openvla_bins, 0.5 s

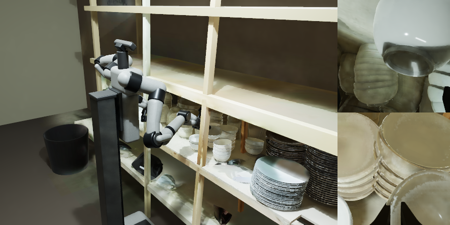R 247 93 1837, 72 32 62, 64 6 -77, 8. L -100 33 2118, 45 64 62, -84 7 54, 88. Camera 906, 0 -94 -34

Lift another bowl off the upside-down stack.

147 138 116 94 143 124 0 126 131 132 155 131 145 255
